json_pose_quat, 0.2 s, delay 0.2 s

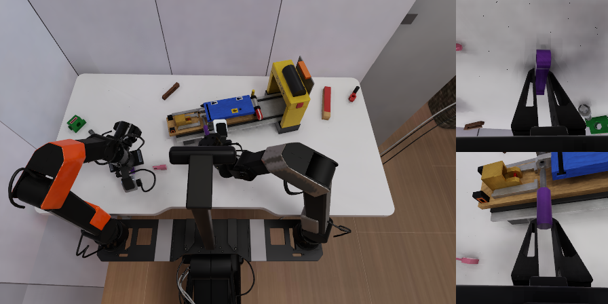R 286 9 99, 80 33 -50, 22 -94 -26, 16. L 227 280 13, 26 8 -96, -30 95 0, 12. Camera -178 -37 896, 46 -2 -89, -1 -100 2
{"right": {"position": [0.286, 0.009, 0.099], "rotation": [0.170, -0.866, -0.035, -0.469], "gripper": 0.016}, "left": {"position": [0.227, 0.280, 0.013], "rotation": [0.138, -0.150, 0.979, 0.020], "gripper": 0.012}}

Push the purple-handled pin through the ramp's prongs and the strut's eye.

{"right": {"gripper": 0.000}, "left": {"position": [0.227, 0.280, 0.034], "rotation": [0.131, -0.155, 0.979, 0.019], "gripper": 0.000}}
